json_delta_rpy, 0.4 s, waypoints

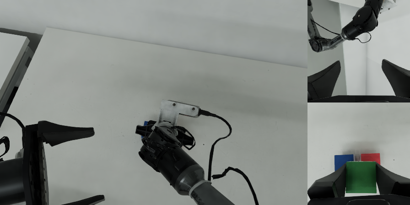R 343 -5 85, 43 -2 -90, -4 -100 0, 48. L 178 87 393, 42 -90 -14, 90 43 0, 87. Camera 135 -16 750, 40 8 -91, 20 -98 0

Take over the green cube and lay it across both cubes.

{"right": {"position": {"x": 14.0, "y": 2.9, "z": 16.5}, "rotation": {"roll": 1.0, "pitch": -4.5, "yaw": 2.4}, "grip": 0.06}, "left": {"position": {"x": 0.1, "y": -0.1, "z": 0.1}, "rotation": {"roll": 0.0, "pitch": 0.4, "yaw": 0.5}, "grip": 1.00}}
